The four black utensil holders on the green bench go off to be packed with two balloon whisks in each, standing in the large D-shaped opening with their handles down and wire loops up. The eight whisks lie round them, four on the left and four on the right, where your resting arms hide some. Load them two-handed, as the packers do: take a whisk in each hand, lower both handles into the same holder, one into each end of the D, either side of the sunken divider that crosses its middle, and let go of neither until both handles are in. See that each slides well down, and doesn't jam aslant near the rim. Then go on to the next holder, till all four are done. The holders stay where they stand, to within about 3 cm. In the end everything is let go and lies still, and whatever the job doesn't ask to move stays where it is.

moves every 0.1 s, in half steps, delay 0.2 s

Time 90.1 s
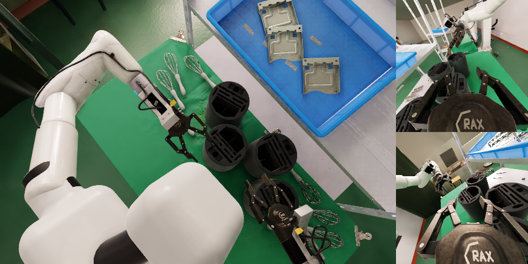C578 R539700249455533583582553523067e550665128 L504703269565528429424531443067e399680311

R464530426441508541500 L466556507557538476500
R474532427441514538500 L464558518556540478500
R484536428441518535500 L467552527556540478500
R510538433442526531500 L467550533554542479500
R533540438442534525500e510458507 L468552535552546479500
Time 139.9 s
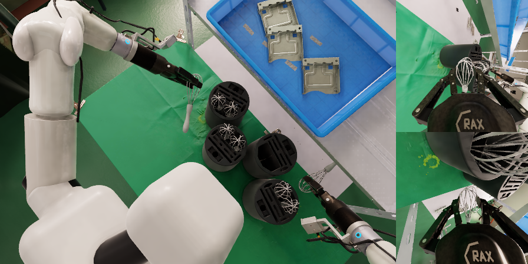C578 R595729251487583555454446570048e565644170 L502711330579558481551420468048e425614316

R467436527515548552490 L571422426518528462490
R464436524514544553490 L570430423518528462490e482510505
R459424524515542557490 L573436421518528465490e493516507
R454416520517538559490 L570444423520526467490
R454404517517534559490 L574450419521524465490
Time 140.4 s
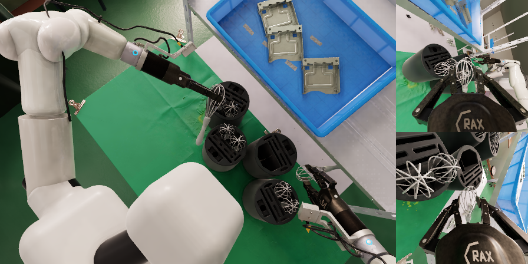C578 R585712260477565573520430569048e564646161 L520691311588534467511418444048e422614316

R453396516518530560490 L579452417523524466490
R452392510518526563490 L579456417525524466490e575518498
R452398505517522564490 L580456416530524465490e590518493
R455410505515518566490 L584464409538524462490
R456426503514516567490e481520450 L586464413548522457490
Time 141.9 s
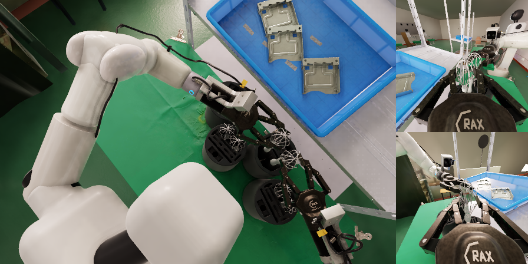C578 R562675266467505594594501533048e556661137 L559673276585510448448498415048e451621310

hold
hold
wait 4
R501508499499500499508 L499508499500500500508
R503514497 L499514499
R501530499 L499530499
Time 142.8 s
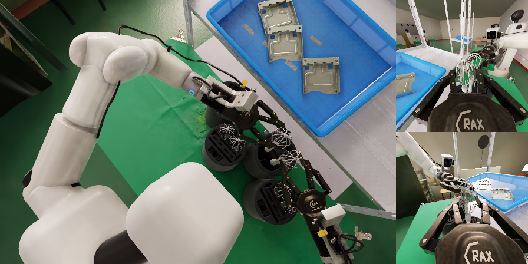C578 R561675266467506594594501533048e556662137 L559673276585510448447498415048e453622310

R500544500 L500538500
R497560500493500499500 L500554500499500504500
R497568500489500498500 L500562500502500507500
R500576500481500494500 L501572499506500511500
R501580501477500492500 L501576499509500514500
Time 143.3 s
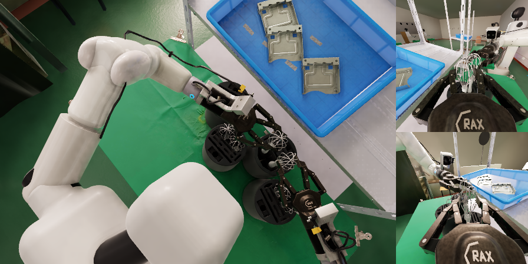C578 R562686266467510594594500533048e556663139 L559684275584512447447497415048e455627311

R501570501477500490500 L501572499511502515500e528508485
R503570500477500490500 L501570499509502514500e529508483
R503558497481500491500 L503556494506502511500
R504552496484502494500 L501550496506500511500
R503534497490502496500 L500536497506500508500
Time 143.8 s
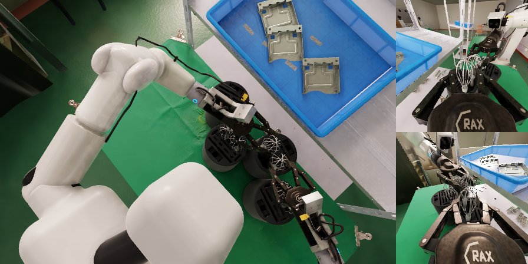C578 R561704266468531590594501534049e557661139 L559701275582525448447497415048e459630309

R504522498493500496500 L499526499503500506500
R504514498494500497518 L499514501503500503519
R501510499496500499518 L499512501501500501519
R500504500500500500513 L500506500501500501513
hold
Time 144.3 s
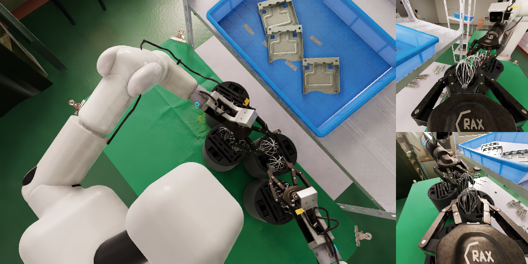C578 R562710266469537587594501533063e558660139 L559706275581530449447497415063e461631307

hold
hold
hold
hold
hold
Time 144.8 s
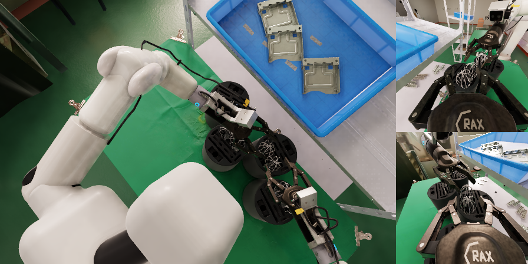C578 R562710266469537588594500533066e557659139 L559707275581530449447497415066e461630307

R505486488 L491486510
R508472477 L481472518501500501500
R521450457500504500500 L463450528503500506500
R526436442500506500500 L449436535506502508500
R526438442501506499500 L452432535506500505500
R522448450501506499500 L457440529504500504500e448436501
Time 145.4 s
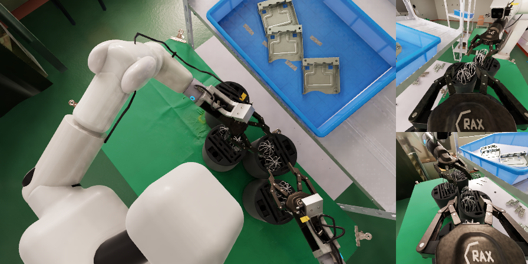C578 R564702258470536588595502532066e556656135 L552699280579535449447496415066e457622307

R515462460 L465456520504500504500e452452502
R513466468500504497500 L474462522
R510478480 L482476513
R508486486 L488484508501500501500
R504494493 L494492503
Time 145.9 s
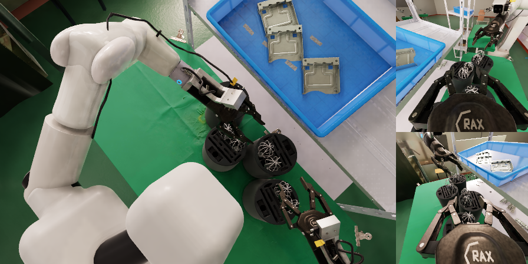C578 R567692249473536589596500529066e554650128 L544689285578539451447498415066e449610307

R504496496 L497494500e489494503
R504498498 Le490500505
hold
hold
hold
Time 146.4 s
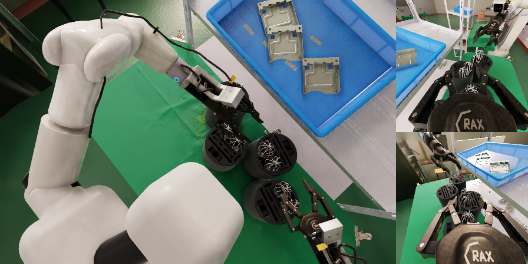C578 R568691249473536589596500529066e553649127 L543688285577540451447498415066e447608307

hold
hold
hold
hold
hold
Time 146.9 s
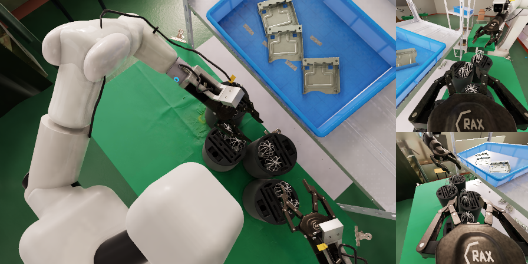C578 R568691249473536589596500529066e553649127 L543688285577540451447498415066e447608307

hold
hold
hold
hold
hold
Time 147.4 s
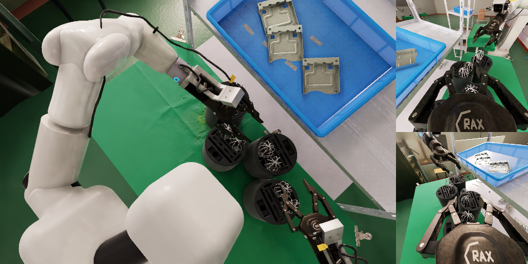C578 R568691248473536589596500529066e553649127 L543688285577540451447498415066e447608307

hold
hold
hold
hold
hold
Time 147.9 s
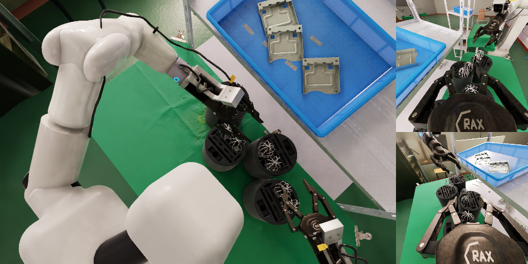C578 R568691248473536589596500529066e553649127 L543688285577540451447498415066e447608307

done
